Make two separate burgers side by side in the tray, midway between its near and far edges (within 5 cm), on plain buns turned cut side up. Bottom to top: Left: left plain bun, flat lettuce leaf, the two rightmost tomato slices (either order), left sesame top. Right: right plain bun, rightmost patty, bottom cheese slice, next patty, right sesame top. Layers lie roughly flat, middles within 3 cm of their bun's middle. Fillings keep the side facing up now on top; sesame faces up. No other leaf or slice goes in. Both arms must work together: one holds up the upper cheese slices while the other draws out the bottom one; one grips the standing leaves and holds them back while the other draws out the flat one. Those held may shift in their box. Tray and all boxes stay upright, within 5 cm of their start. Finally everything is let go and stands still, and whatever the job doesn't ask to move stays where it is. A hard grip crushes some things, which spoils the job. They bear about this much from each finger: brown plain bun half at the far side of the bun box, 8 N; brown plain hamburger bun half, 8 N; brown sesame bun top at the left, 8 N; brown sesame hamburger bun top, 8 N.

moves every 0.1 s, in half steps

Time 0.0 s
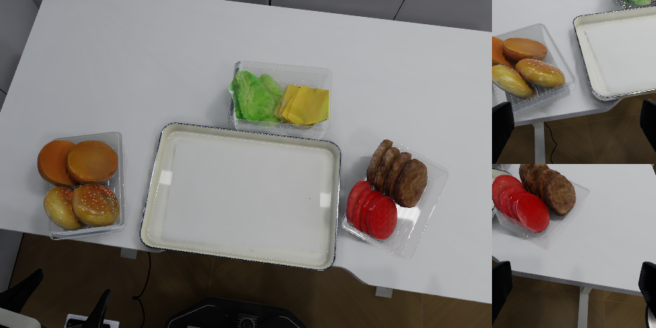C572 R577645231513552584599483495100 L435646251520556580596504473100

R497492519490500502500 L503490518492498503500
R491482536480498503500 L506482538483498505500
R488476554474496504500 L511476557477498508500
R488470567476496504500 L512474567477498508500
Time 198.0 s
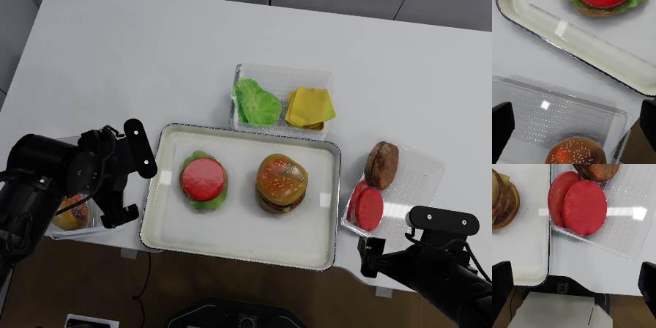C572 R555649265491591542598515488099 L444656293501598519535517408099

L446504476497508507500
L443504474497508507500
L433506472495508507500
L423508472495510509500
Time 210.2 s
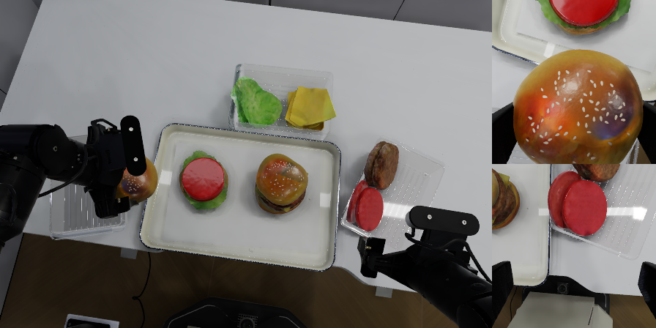C572 R555649265491591542598515488099 L450658296521597512522507403086

L587526523498498472500
L587528525500498472500
L589530525502498471500
L561526517501498480500
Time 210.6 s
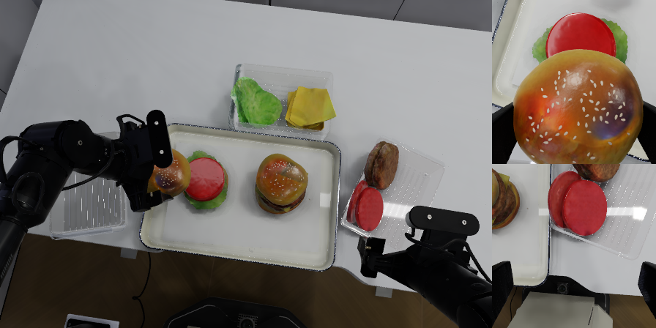C572 R555649265491591542598515488099 L463661299536593512523504403086

L555530514499498482500
L551532514500498484500
L551534514500498484500
L544532511498498484500
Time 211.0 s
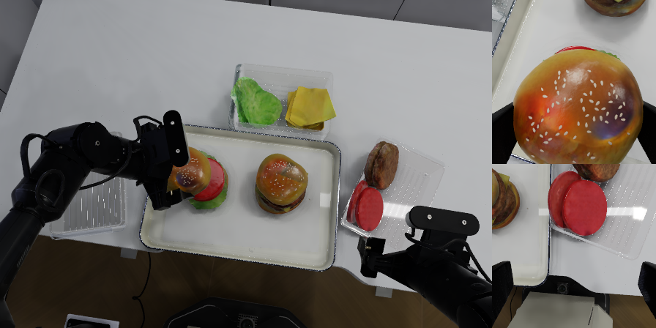C572 R555649265491591542598515488099 L472665300544589512523502403086

L532526509498498488500
L521526507499498492500
L513530506
L509530505
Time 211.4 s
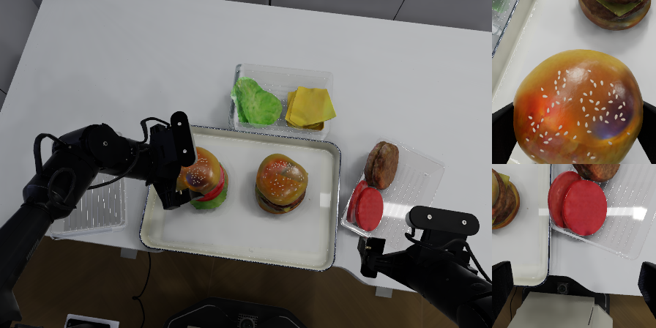C572 R555649265491591542598515488099 L475668301549587512524501403086

L509530505498498498500
L507530503
L507530503497498496500
L507528503
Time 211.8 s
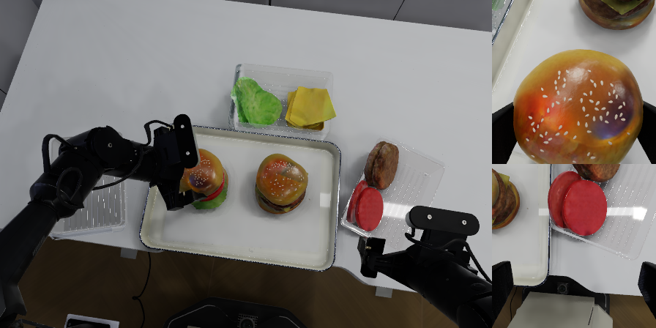C572 R555649265491591542598515488099 L476670301550586512523500403086

L505522503
L503516504
L500514502
L500514502
L500514502
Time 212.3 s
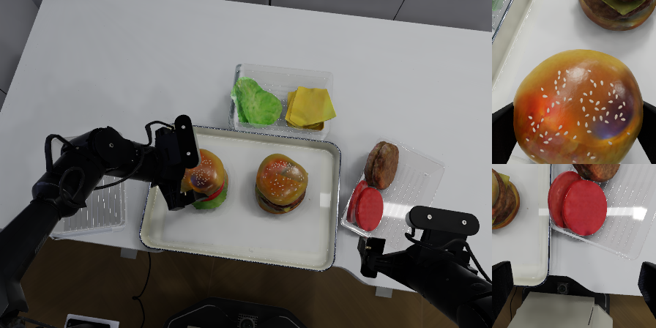C572 R555649265491591542598515488099 L476671301550586512524500403086

L500514502
L500510500
L500506500
hold
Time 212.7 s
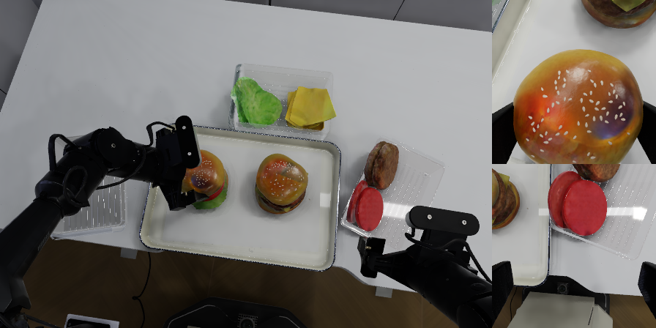C572 R555649265491591542598515488099 L476673301550586512524499403086

hold
L500500500502500500514
L500500500502500500514
L500500500500500500507
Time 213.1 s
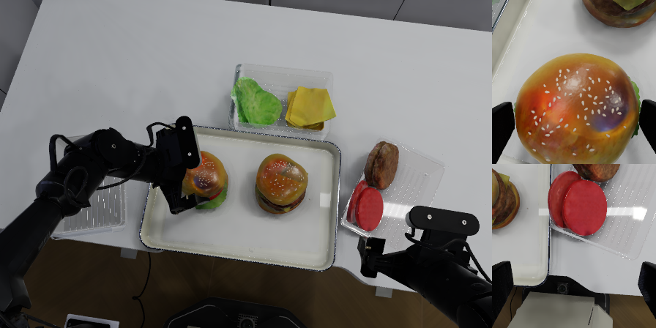C572 R555649265491591542598515488099 L476673301550586512525499403099

hold
hold
hold
L493466497
L487434494
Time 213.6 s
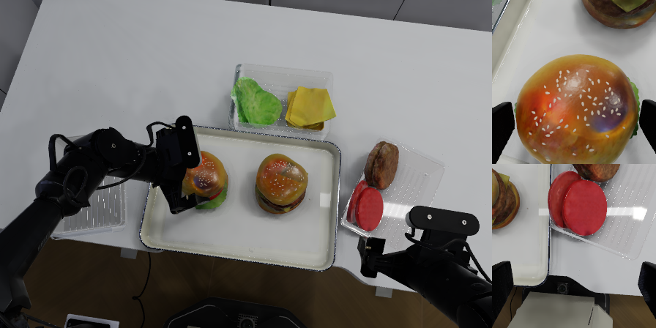C572 R555649265491591542598515488099 L476671301550586512524499403099

L476426490501488506500
L464432487500474512500
L453448485499464518500
L449454484497458521500
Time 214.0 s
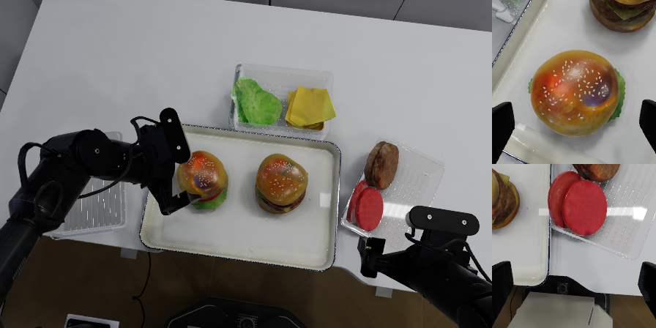C572 R555649265491591542598515488099 L471662299543588518538500407099

L446456480499458520500
L446454480499456520500
L446456478499456520500
L444456480499456520500
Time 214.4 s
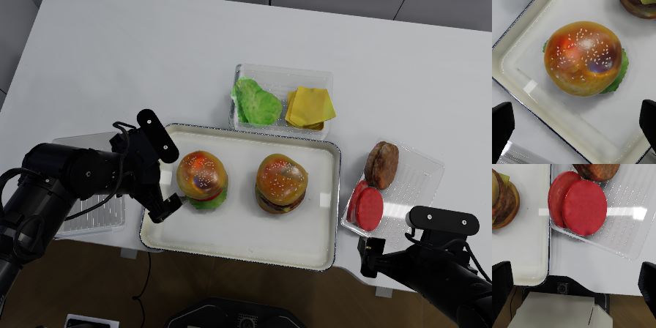C572 R555649265491591542598515488099 L464655295528593524558503419099

L442454481499456520500
L442454481499456520500
L459466486502468514500
L475478494503482508500
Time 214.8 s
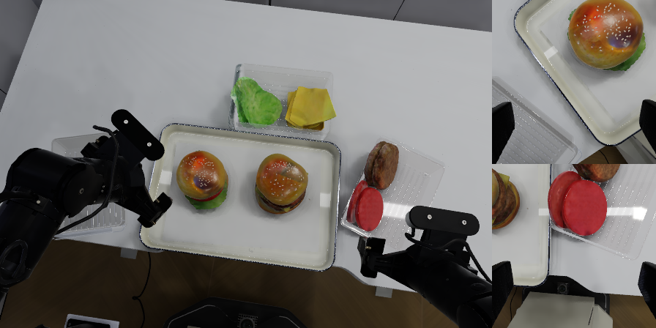C572 R555649265491591542598515488099 L457650292514595527573508433099

L488486500503494504500
L492488503
L494488503
L494490503
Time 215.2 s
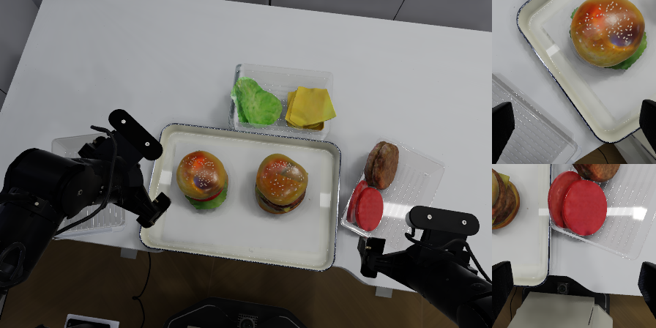C572 R555649265491591542598515488099 L456650292513595527574508433099

L494492503
L496494503
L498496502
L498498500
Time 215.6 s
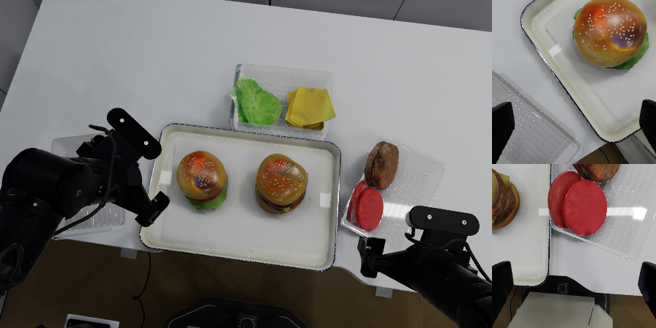C572 R555649265491591542598515488099 L456649292513595528574510434099

hold
hold
hold
hold
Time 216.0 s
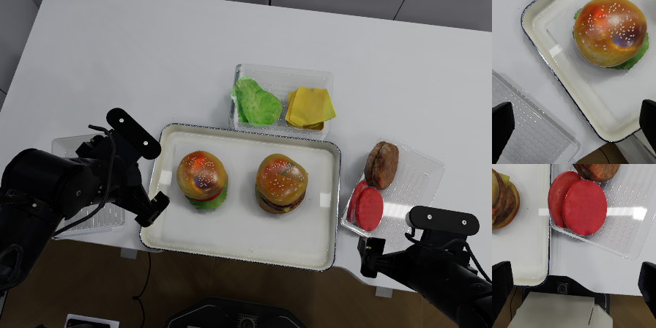C572 R555649265491591542598515488099 L456649292513595528574510434099

hold
hold
hold
hold
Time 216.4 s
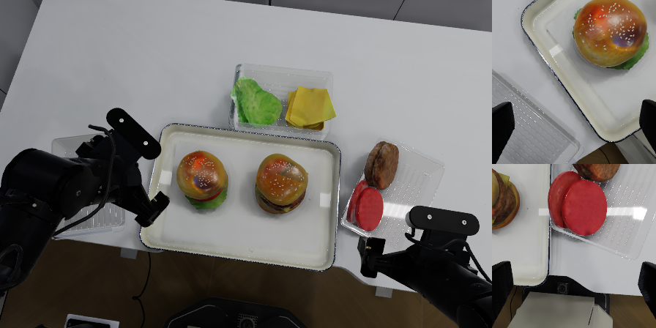C572 R555649265491591542598515488099 L456649292513595528574510434099

hold
hold
hold
hold
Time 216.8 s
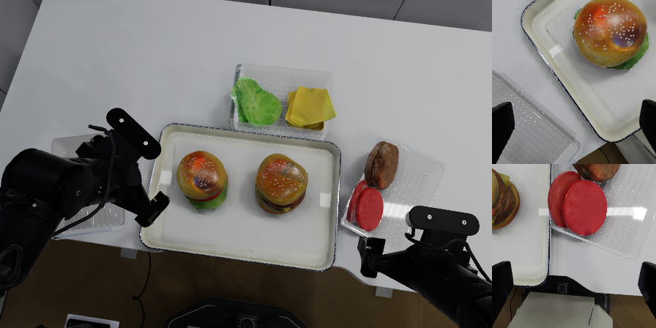C572 R555649265491591542598515488099 L456649292513595528574510434099

done
